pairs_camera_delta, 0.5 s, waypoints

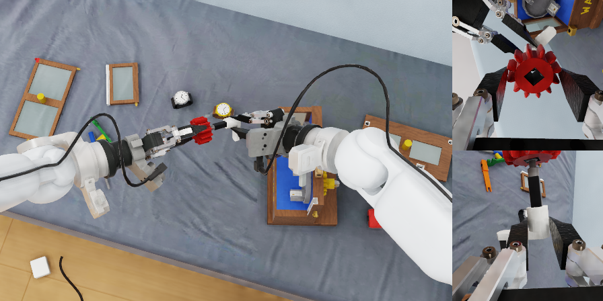R 15 -53 1277, -71 -23 67, 0 -95 -32, 20. L -54 -34 1245, 85 -26 45, -39 27 88, 48. Camera 1417, 0 -32 -95

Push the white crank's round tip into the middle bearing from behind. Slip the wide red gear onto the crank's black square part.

R: position x=+0 y=+0 z=+0 rotation rx=+0.0 ry=+0.0 rz=-0.1 grip=-20 | L: position x=+18 y=-6 z=+10 rotation rx=+0.0 ry=-0.2 rz=-0.1 grip=-44
